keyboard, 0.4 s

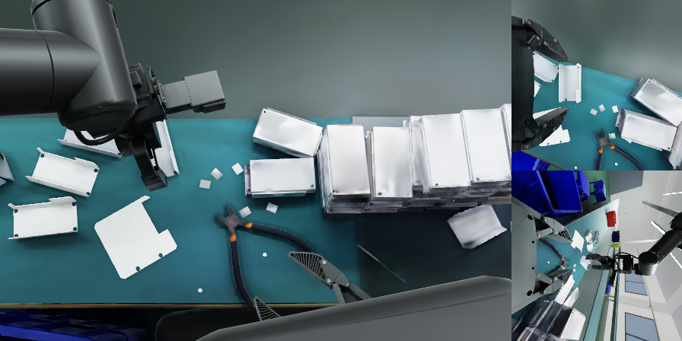R 29 719 22, -76 26 60, 62 0 78, 69. L -163 813 220, 0 100 0, 28 0 -96, 107. Camera 836, 0 97 22, 100 0 0

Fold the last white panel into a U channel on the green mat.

L> a9 r6 s48 q5
